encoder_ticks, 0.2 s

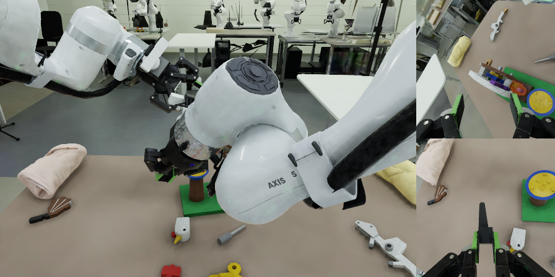R joints -7 0 57 -130 -22 169 59, 411 118 186, 48 46 -74, 32 -88 -34, 22. L joints -28 15 18 -93 -64 99 153, 582 55 294, -16 -83 -53, -59 51 -62, 70. Camera -112 2 541, 89 4 -45, 4 -100 0
1970,2051,2701,573,1797,3971,2719,22,1728,2217,2249,995,1323,3178,3786,70

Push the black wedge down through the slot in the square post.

1988,2009,2685,557,2019,3968,2565,0,1728,2217,2249,995,1323,3178,3786,70
